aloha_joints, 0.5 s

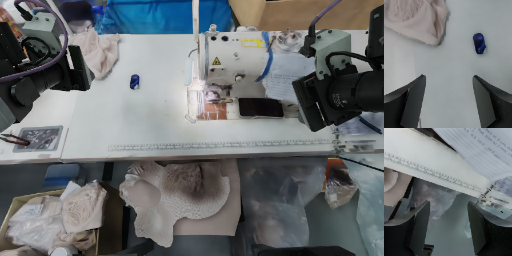R joints 1 76 77 -57 -1 -24, 309 -256 215, 55 2 -83, 37 -90 22, 54. L joints 11 95 67 -3 16 11, 474 302 163, 86 -12 -49, -15 -99 -2, 66. Camera 99 16 569, 44 -3 -90, -3 -100 1
[0.196, 1.663, 1.169, -0.048, 0.285, 0.198, 0.76, 0.015, 1.332, 1.346, -1.002, -0.011, -0.426, 0.62]

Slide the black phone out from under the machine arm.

[0.459, 1.570, 1.243, -0.494, 0.687, 0.584, 0.92, 0.102, 1.261, 1.095, -0.633, 0.030, -0.669, 0.43]
